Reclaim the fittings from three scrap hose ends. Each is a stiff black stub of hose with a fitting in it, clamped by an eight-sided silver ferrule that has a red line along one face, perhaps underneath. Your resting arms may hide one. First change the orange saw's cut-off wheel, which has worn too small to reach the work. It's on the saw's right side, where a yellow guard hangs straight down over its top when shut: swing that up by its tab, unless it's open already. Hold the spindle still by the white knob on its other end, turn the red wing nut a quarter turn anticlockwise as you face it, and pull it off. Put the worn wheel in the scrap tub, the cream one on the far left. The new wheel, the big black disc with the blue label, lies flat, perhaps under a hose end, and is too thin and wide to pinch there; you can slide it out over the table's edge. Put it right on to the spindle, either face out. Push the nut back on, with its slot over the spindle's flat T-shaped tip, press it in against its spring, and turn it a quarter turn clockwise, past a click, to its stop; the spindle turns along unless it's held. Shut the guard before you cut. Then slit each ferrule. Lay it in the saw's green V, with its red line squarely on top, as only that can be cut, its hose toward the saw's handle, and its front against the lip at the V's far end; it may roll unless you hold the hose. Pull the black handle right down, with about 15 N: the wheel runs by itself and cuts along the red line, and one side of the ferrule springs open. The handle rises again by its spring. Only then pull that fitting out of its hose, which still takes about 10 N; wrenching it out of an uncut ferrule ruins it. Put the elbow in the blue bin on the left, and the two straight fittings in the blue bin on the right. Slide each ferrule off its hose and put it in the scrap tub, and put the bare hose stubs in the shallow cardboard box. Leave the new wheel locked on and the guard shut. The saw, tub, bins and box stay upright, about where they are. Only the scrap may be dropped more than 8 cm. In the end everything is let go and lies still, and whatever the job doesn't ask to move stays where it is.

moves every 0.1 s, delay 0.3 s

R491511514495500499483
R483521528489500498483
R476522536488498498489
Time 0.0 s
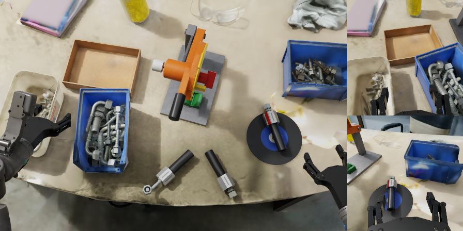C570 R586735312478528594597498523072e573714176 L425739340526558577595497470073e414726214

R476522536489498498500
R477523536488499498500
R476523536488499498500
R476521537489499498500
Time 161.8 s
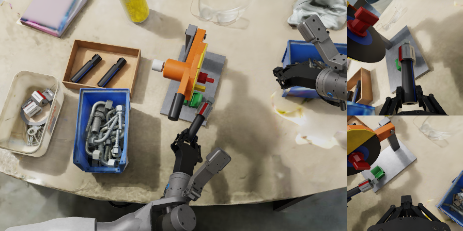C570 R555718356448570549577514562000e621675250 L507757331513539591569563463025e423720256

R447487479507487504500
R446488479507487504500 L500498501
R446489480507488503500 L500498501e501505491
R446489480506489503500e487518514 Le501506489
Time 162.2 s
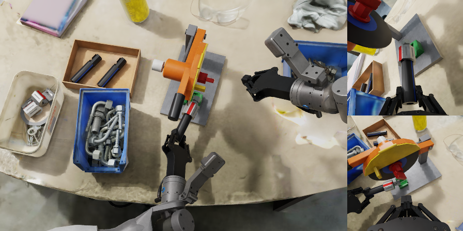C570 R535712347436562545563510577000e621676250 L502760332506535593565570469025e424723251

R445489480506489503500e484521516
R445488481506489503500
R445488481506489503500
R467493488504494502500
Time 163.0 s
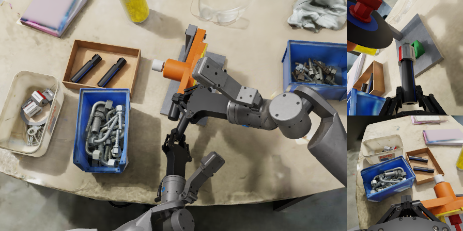C570 R497704333420549534540500592000e612685260 L502759332506535594565570470025e424724249

hold
L505502510500495500490
L509504519500491501490
L510506520499491501490
L506505518500492501490
L504503513500494501490e524505494
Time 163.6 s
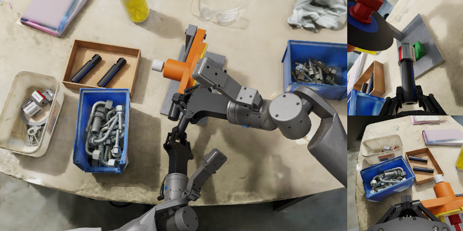C570 R498704333420549535540500592000e612685259 L504760334502535594566570473025e428725249

L503506509500497500490e516505492
L500511504
L499510504
L501507504500499501490
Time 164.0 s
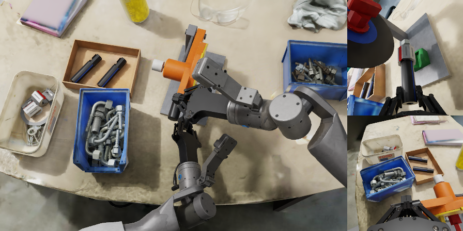C570 R498704333420549535540500592000e612685259 L507761341494534594568571479025e439727250

L501505504
L500505504
L500506504
L500504502e504502496
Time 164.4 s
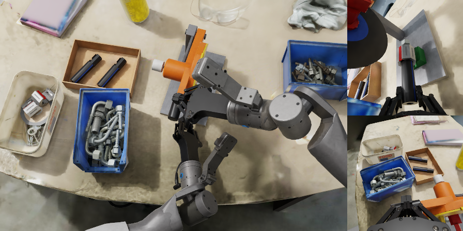C570 R498704333420549535540500592000e612685259 L507764342492535593568570479025e442728249

Le503502495
L499503499
hold
hold
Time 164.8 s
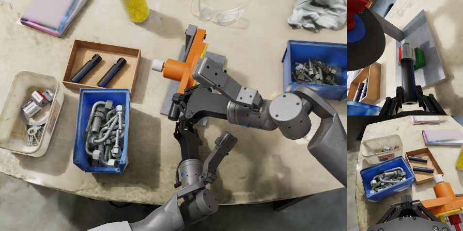C570 R498704333420549535540500592000e612685259 L507765343492534594568571480025e443728249

R499513495 L500502501
R498526489 L500502501
R497535486 L500502501
R496535488
R496539490
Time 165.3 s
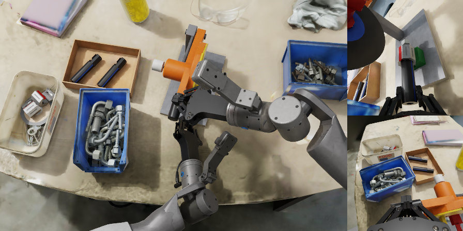C570 R497707332420549535540499592000e612686258 L507766343492535594568571480025e443728248

R497540491497500499500
R500529494497500499500
R501525497e496511495
R501526499e496511495
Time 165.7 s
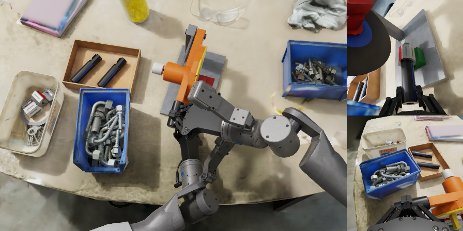C570 R495718328419548535539499592000e612690255 L507766343492534594568571480025e444728248

R502521500
R503519501
R503519501
R503519501
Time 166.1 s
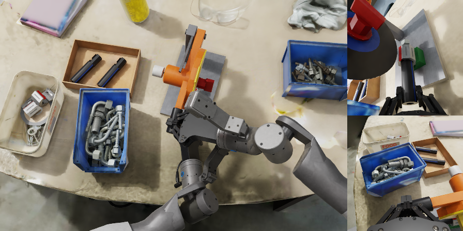C570 R494726326419548534539500592000e611693254 L507766343492534594568571480025e444728248

R504515501
R504513502
R504515502
R504517501
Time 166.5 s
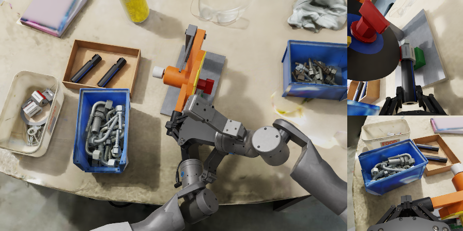C570 R493730326419548534538500592000e610695253 L507766343492534594568571480025e444728248

R505519501498501498500
R506521501498501497500
R507520501497502497500
R507518501497502497500
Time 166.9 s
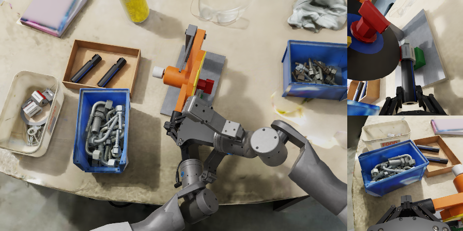C570 R492730326418546534538499592000e610695253 L507766343492534594568571480025e444728248

R507516501497502497500 Le502502496
R508514502498502497500 Le502502496
R507513501498502497500
R507513501498502497500
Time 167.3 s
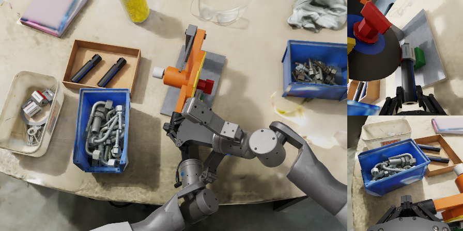C570 R492732326418546534538500593000e609696253 L507766344492534594568571480025e444728248

R507513501498501497500
R507513501498501497500
R507513501498501497500
R507513501498502497500
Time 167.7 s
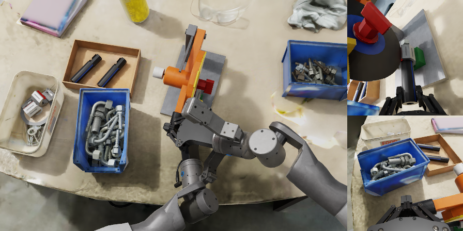C570 R492732326418546534538500592000e609696253 L507766344492534594568571480025e444728247

R507513501498502497500
R507513501498502497500
R507513501498501497500
R507513501498501497500
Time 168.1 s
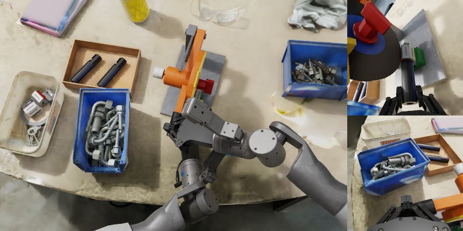C570 R492732326418547534538499592000e609696253 L507766344492534594568571480025e444728247

R507513501498501497500
R507516502498502498500
R506519502498502498500
R507518501497502497500
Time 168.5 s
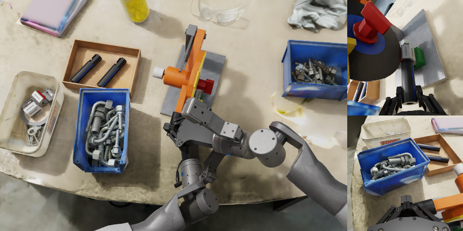C570 R492732326418547534538499592000e609696253 L507766344492535594568571480025e444728247

R507518501497502496500
R508518501497502496500
R508518500497502496500
R508518500497501496500
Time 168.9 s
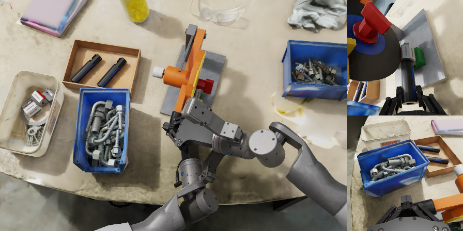C570 R492732326418545534538499592000e609696253 L507766344492535593568571480025e444728247

R508518500497501496500
R508518500497502496500
R508518500497502496500
R508518500497502496500
R508518500497502497500
R508518500497502497500
R508518500497502496500
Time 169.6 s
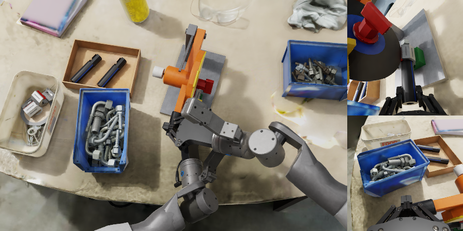C570 R492732326418546534538499593000e609696253 L507766344492535593568571480025e444728247

R508518500497502496500
R508518500497502496500
R510501500497501496500
R512485500497501496500
R512469504498502498500
R509460507
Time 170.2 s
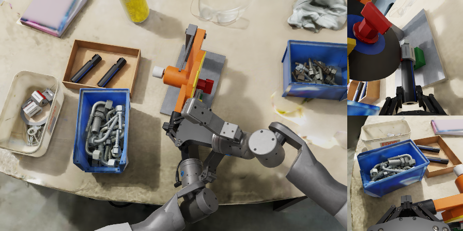C570 R492732326418546534538499592000e609696253 L507766344492535593568571480025e444728247

R508458510
R506457511
R505456514e497494511
R505457516e495495512
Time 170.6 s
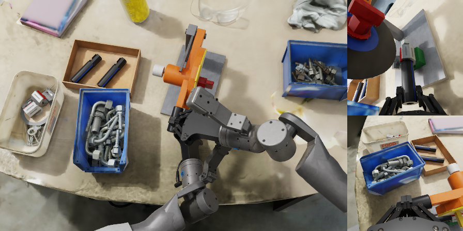C570 R496721327420550534540501592000e611692254 L507766344492535593568571480025e444728247

R503473512
R502489506
hold
hold
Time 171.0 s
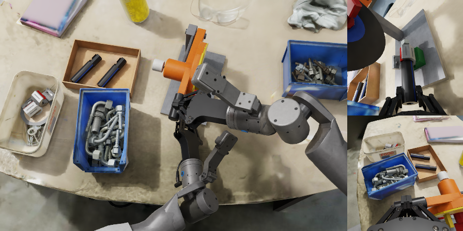C570 R498706331420550534540501592000e611689258 L507766344492535593568571480025e444728247

hold
hold
hold
hold
